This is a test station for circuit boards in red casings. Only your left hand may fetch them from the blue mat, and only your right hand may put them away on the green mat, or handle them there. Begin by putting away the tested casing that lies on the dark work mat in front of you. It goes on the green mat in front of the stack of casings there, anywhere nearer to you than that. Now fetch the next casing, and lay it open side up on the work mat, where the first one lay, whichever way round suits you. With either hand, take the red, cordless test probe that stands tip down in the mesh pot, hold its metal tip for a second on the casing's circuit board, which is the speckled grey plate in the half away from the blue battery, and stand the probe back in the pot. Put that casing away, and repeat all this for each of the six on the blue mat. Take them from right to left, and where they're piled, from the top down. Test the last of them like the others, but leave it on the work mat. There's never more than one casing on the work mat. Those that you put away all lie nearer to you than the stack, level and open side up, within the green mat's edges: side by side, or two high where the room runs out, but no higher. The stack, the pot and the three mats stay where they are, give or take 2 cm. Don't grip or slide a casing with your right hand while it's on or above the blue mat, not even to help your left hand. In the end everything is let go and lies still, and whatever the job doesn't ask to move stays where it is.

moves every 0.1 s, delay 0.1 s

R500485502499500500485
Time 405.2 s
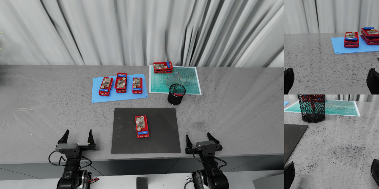C556 R574695322491527596599495510100 L429685322495501600600504505100

R500471504498501501485
R500461505497501501492
R501458511494503503500
R502460516490505506500
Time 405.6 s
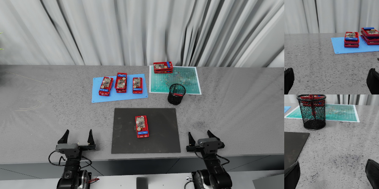C556 R574687323491529595599497510085 L429685322495501600600504505100

R503466516489506506500
R504472520487508508500 L500486502497500500485
R505478523485510510500 L501471505494500500485
R504486518488508508500 L501469505495500500492
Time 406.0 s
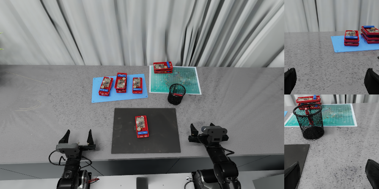C556 R574676328494540591600505504085 L429685322495505600600504504089

R497492516489505506500 L501455509495500499500
R489497516488501504500 L502451514491500497500
R487498515489500504500 L502452515491501497500
R478500511489496503500 L503452520490501497500
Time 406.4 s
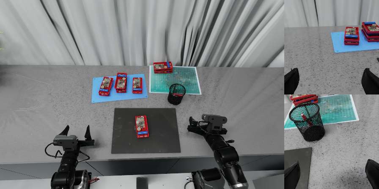C556 R572673334494552585599514499085 L430677325496517598600505504085

R469502508489491501500 L502454524489501497500
R468503505490490500500 L502457523490500497500
R466504501491490499500 L507460524491502497500
R464505498491489499500 L511463526491504497500
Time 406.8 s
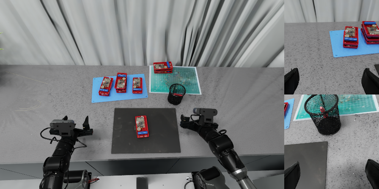C556 R561674336484561577598518506085 L430667332497532595600504502085

R465505496491490499500 L513465526491505497500
R465506493492489497500 L519468524493507497500
R465506489492489497500 L526471521494509497500
R465506487493489496500 L530473520494511498500
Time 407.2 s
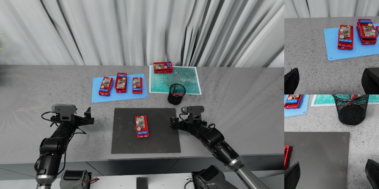C556 R548677335473569568596520518085 L434661340502545589600502496085

R479503492496493496500 L521476513497507498500
R484503491497494496500 L518478509499506498500
R487502491498494496500 L518478506500506498500
R486503490497494496500 L518478507500506498500
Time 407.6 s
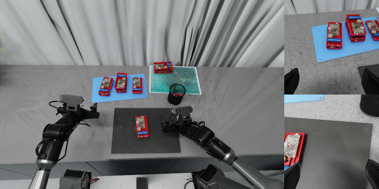C556 R538680332468573560594520526085 L440660345510553584599501488085

R489502491498495496500 L517478506501505498500
R492501492498496496500 L515479504501505498500
R497500495499497496500 L512480502502503498500
R499499496500498496500 L510480501502503498500
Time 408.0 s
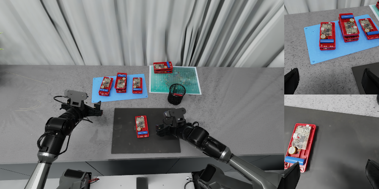C556 R532681328465576555593520532085 L444659347514556582598501482085

R500499496500498496500 L510480501503503497500
R500499495500498497500 L509480501503502498500
R500499496500498497500 L510480501503503498500
R500499496500498496500 L510480500503503498500
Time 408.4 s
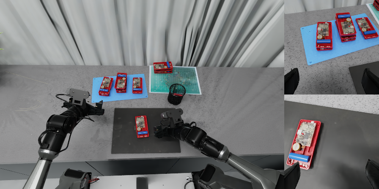C556 R529682327464577553592519535085 L447658348516557581598501480085

R501499497500499497500 L507480500503502498500
R504498498500500497500 L506480499503502498500
R506498499501500497500 L505480499504501498500
R507497500501501497500 L505480498504501497500
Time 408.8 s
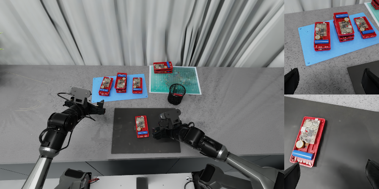C556 R528682326463577551591519537085 L448658349517558580598501479085

R507497500501501497500 L504481498504501497500
R508497501501501497500 L503481498504501498500
R508497501502501497500 L503481498504501498500
R508497501502500497500 L503480498504500497500
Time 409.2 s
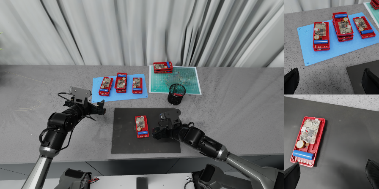C556 R527682326463578551591520536085 L448658348517558580598500478085

R508498501501500497500 L503480498504500497500
R508498501501500497500 L503481498504500498500
R507498500501500497500 L503481498504500498500
R507497500501501497500 L503481498504500497500
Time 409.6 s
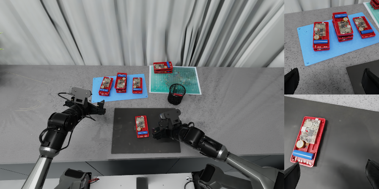C556 R527682326463578551591519537085 L448658348517558580598501478085

R508497500501501497500 L502480498504500497500
R508498501501501497500 L502480499504500497500
R497498508500504494500 L502480498504500498500
R486498514499507491500 L503480498504501498500
R477498520497510488500 L503481498504501497500
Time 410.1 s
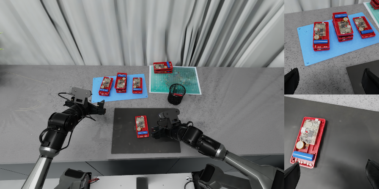C556 R525682327465579551592518535085 L448658348517558580598500478085

R475499523496513486500 L502481499504500498500
R482498520497513487500 L502481499504500498500
R485504519497513486500 L502480499504500497500
R487509519496514486500 L502480498504500497500
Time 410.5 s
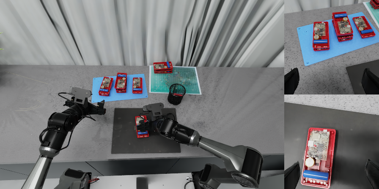C556 R513684333479585548597510524085 L448658348517558579598501478085

R491508516497513487500 L502480498504500498500
R500515511498510489500 L502480498504500498500
R508521507500507491500 L502480498504500497500
R513515505502505492500 L502480498504500497500
